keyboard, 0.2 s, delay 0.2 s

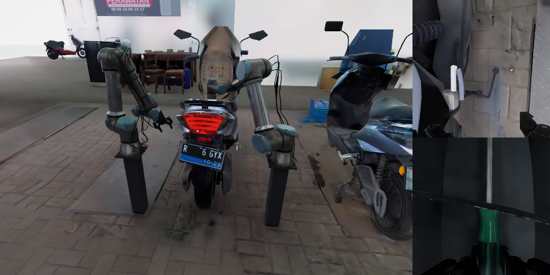R 42 661 1736, -1 100 -5, -99 0 12, 31. L -314 730 1685, 39 92 11, -92 37 11, 88. Camera 1261, 0 43 90, 100 0 0

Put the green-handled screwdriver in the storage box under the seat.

R> x31 L> x1
